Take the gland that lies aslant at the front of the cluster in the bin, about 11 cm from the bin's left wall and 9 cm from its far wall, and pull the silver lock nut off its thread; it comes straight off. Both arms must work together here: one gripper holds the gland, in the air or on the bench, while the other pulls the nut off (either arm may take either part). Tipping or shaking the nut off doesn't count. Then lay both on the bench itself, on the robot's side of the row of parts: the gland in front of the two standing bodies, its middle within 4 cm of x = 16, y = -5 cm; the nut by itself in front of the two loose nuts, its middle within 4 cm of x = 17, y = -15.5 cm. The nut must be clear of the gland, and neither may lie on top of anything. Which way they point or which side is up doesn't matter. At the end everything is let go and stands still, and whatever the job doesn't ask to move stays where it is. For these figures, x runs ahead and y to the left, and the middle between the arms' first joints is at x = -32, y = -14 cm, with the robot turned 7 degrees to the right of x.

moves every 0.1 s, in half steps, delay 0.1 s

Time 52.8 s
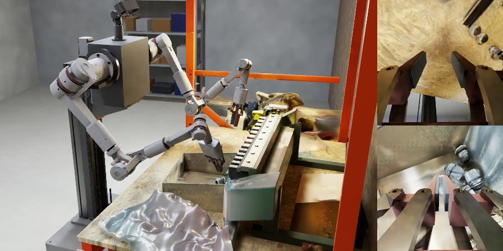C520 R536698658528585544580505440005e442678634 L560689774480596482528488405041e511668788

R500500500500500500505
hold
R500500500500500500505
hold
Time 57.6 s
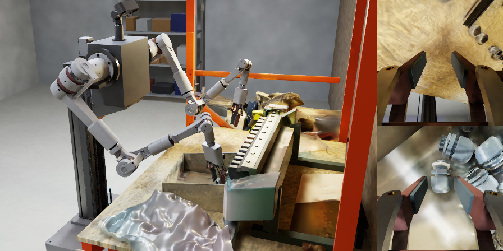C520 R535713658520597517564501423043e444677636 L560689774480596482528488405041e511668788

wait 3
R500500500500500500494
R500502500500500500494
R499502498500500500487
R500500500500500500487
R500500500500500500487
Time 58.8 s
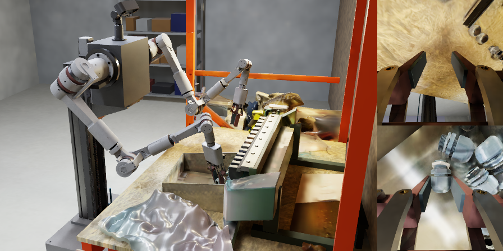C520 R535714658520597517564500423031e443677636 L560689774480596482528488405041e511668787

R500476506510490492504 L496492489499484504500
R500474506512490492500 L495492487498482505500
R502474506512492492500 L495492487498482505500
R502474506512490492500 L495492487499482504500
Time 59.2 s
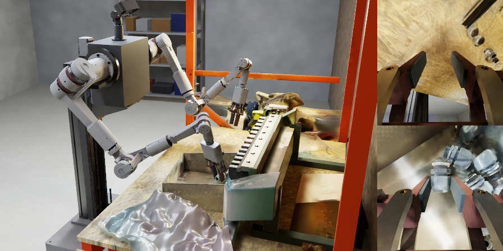C520 R535709659523594525569502427031e442678635 L560688772480596479539488409041e511667784

R500474506510490492500 L495492487499484504500e499498498
R500474506510490492500 L495492487498484505500e500500500
R502474506512490492500 L497492491499482504500
R502476506513490493500 L496492489499482504500
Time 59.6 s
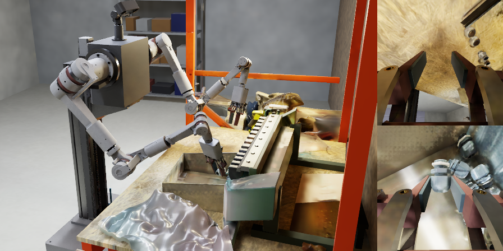C520 R536703661527590535575504434031e441678633 L559686769479595475552490415041e511666782

R500476506511490494500 L495492487497482503500
R500474506510490492500 L495492487497482503500
R502474506512490492500 L495492487498482505500e499500498
R502474506513492493500 L497492486498482505500e499502503
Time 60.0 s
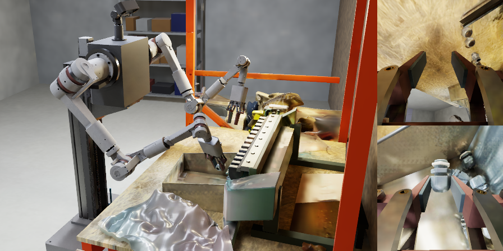C520 R536697663529584545580505441031e441678632 L558684766480593471564490424041e510665778

R500472506512492492500 L497494491499484504500
R500474506510490492500 L496494489499484504500
R502474506511490494500 L495492487498482505500
R503472508512490492500 L495492487498482505500
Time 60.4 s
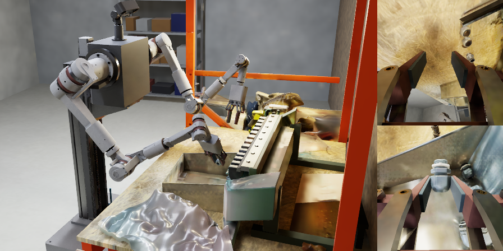C520 R536692665529578555585505447031e442678631 L557683764480592467574492433041e509665777

R500474506512490492500 L495492487499482504500e498502501
R500476506511490494500 L496492489499484504500e498506505
R502478506511492494500 L497494492499486503500
R501480504508492493500 L497494491499486503500
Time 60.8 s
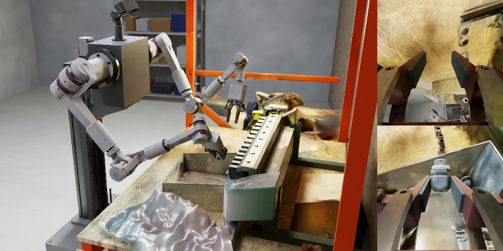C520 R536686666529571564589504454031e443677631 L556681761482591464583494444041e508665775

R499482504507494495500 L497496491499488504500
R501484504507494495500 L497496492499490503500e498504507
R501484504507494495500 L497494492499490503500e500508513
R501486504507496495500 L499496496499492503500
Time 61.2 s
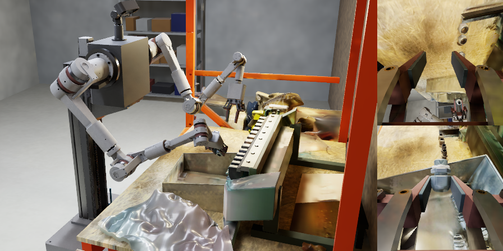C520 R536682667528567569591503459031e443677630 L555680759483591461588496453041e507665773

R501488504505496496500 L499498496499492503500
R499488503504496499500 L498498494501492502500
R501490502505496496500 L498496494501494502500
R503492501503496497500 L499498496498496501500e502508516
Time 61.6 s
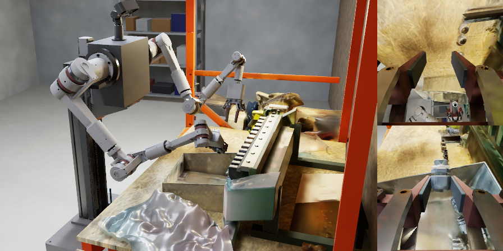C520 R536679668528563572593502463031e444676630 L555679759484590460591498458041e507665774

R501494502502496499500 L499498496498494501500e502512523
R501492502503498497500 L498500501
R499492503503498497500 L499498498501496502500
R499492503504498499500 L499498496
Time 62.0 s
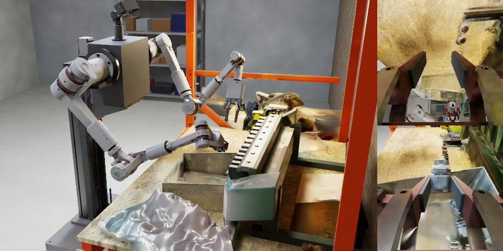C520 R536678668527561574594501465031e445676630 L555679758484590459592498461041e507666775

R501494502 L499498496500496500500
R501496502502498499500 Le500508519
R501496502501496497500 L499500498498496501500e503510522
R500494500 L501500502
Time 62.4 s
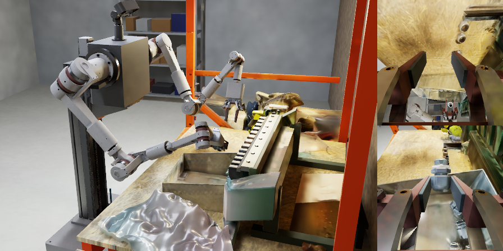C520 R536677668527559576594501466031e445675630 L555678757485590458593499464041e507666776

R500494500502498499500 L499498498501498502500
R501494502 L499498498501496502500
R501496502504498499500 L499500498e502508516
R501496502 L499500496500498500500e501508521
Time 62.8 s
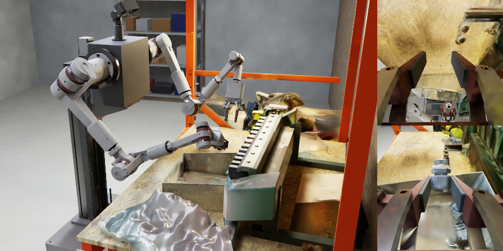C520 R536676668526558577595501468031e446675629 L554678757485589458594499466041e507667777

R500496500 L500500500500496500500
R501494502502498499500
R501494502503498497500 L499500498501498502500
L499498498
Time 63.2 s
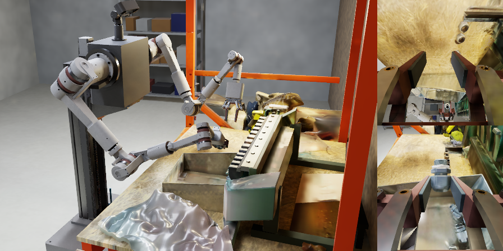C520 R536675669526557578595500469031e446675629 L554678756486589457595500468041e507668779

Le501506515
Le502506516
hold
hold
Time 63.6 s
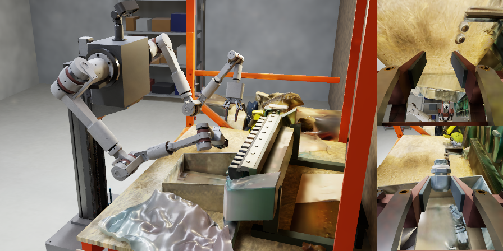C520 R536674669526556579595500469031e446675629 L554677756486589457595500469041e507668780

hold
hold
R508508523e500500506
R525526583e497506520
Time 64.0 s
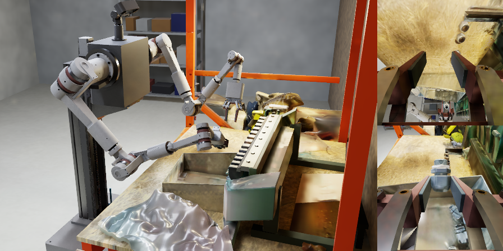C520 R537674669526556579595500469031e446675630 L554677756486589457595500469041e507668780

R531550650e490512537
R523564693e487514549
R506568704e486512550
R493558674e489508542
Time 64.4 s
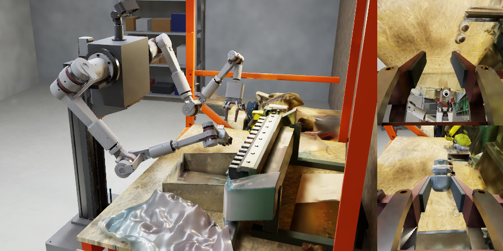C520 R543685703527555579595499468031e443677637 L554677756486589457595500469041e507668781

R488538610e495504527
R492514543e500500511
R496502508
hold
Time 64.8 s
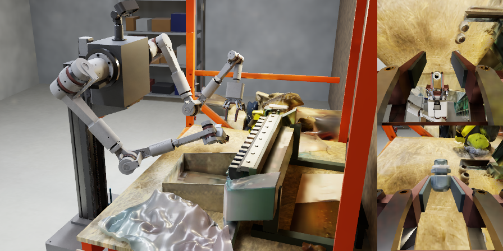C520 R541691723525556579595500470031e441679643 L554677756486589457595500469041e507668781

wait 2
L500506494497500499500e495506504
L501516472489500500500e484518516
L497526448481502500500e475530532
L487530433475502502500e466538544
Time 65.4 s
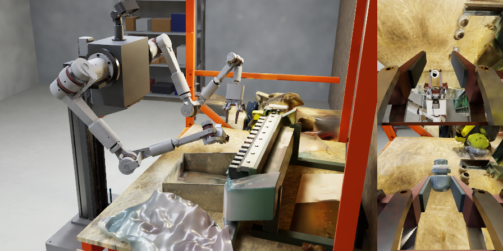C520 R541691723525556579595500470031e441679643 L555679751487586452595497469041e505671783

L475530422471502508500e460540548
L462522420469502513500e458538551
L455514431472500516500e460534548
L459508449478500516500e466524537
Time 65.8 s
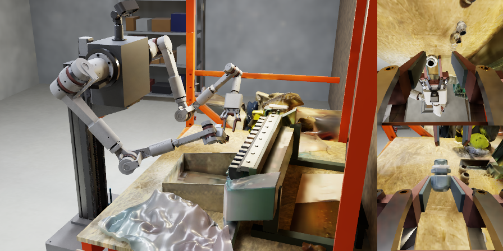C520 R541691723525556579595500470031e441679643 L549683734481572433595496469041e497679793

L473504471487500511500e478514522
L491502493495500504500e491506510
hold
hold
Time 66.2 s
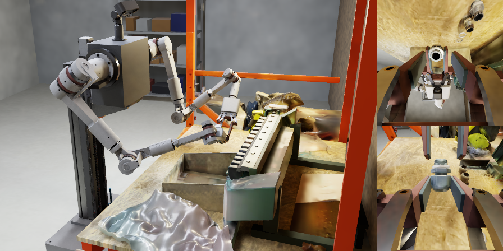C520 R541691723525556579595500470031e441679643 L544684728476564427595500469041e493682797

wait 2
L497502499
L497504497
L496504495
L496504495
L497504497
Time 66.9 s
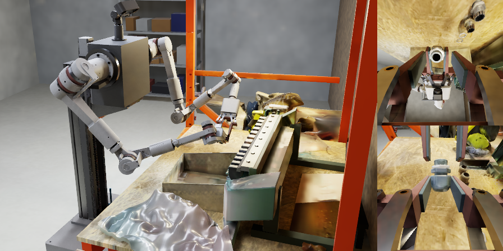C520 R541691723525556579595500470031e441679643 L544685728476564427595500469041e492682798

L497504499e500504517
L497502499e500504519
L498504501
L497504497
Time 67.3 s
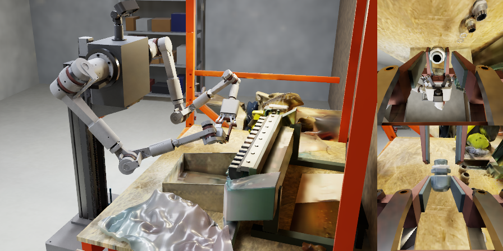C520 R541691723525556579595500470031e441679643 L543685727476564427595500469041e492683799

L497504497
L497502497
L497502499
L497504499
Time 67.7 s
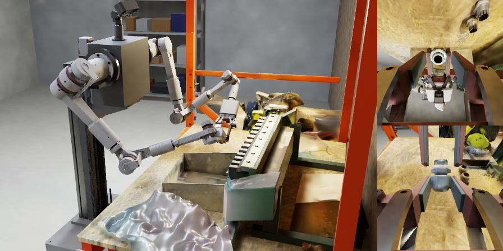C520 R541691723525556579595500470031e441679643 L543686727476564427595500469041e491683800

L497504497
hold
Le502502512
Le503502514
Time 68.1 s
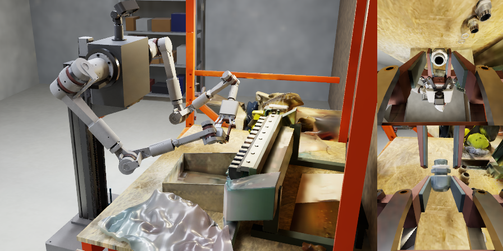C520 R541691723525556579595500470031e441679643 L542687726476564427595500469041e491683800

hold
hold
hold
L500498500500500500494
L501498502500500500494
